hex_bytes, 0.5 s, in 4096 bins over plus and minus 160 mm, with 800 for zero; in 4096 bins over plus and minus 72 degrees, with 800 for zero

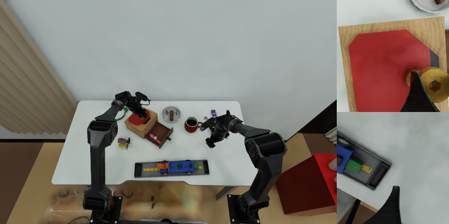R 242 898 421, 1 100 2, 81 -2 59, 74. L -162 905 607, 34 93 16, 76 -17 -63, 36. Camera 1065, -1 82 57, 100 1 0

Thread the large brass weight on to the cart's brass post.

80B8077FB800800800409642D428857B37D79B8FFF
